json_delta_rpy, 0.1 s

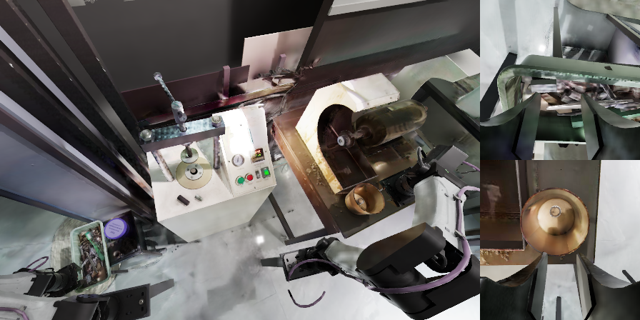R 145 -576 141, 9 -53 -85, -98 -18 0, 34. L 120 584 -322, -2 19 -98, 93 38 5, 45. Camera 52 -1 732, 43 -17 -89, -20 -98 10

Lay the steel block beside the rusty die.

{"right": {"grip": 0.38}, "left": {"position": {"x": 0.2, "y": 0.8, "z": 0.5}}}
